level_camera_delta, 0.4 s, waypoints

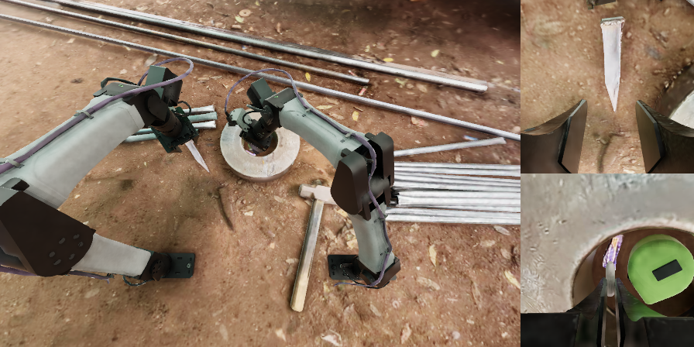R -20 571 294, -50 87 -2, 27 18 94, 8. L -247 504 281, -19 93 31, 83 -2 56, 51. Camera 612, 0 94 33, 100 0 0

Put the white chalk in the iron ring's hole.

R496508501498501505492 L497541503496495503501
